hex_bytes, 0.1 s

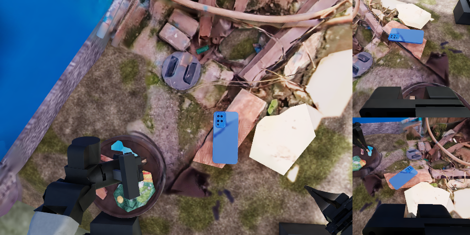R 256 498 -171, -53 68 50, 70 1 72, 0. L -155 603 -135, 70 71 9, 14 -1 -99, 10. Camera 760, -9 100 -1, 100 9 0

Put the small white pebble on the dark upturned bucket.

800800800800800800FFF7B581E828800800800E0D
